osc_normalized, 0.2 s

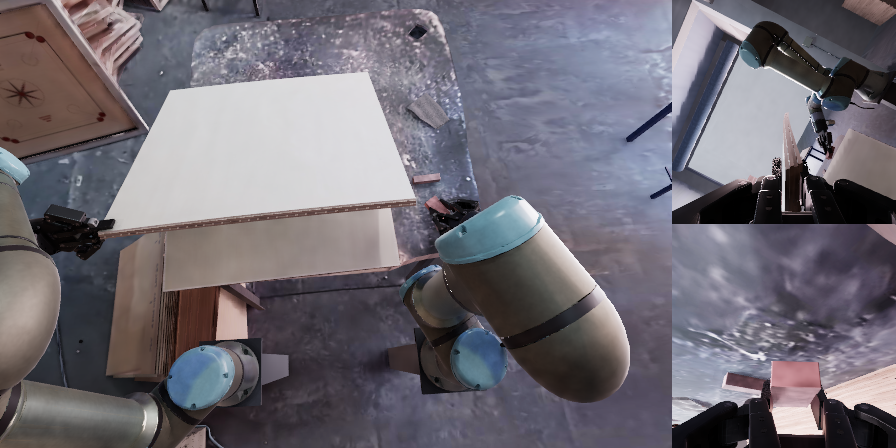R 396 -300 51, 66 43 -61, -55 84 -1, 36. L 282 435 329, 6 -100 3, -44 -6 -89, 16. Camera 19 6 1012, 34 -2 -94, -6 -100 0

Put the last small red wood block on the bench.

[0.002, -0.003, -0.058, 0.000, 0.000, 0.000, 1.00, -0.031, -0.003, -0.062, 0.002, -0.032, -0.003, 1.00]
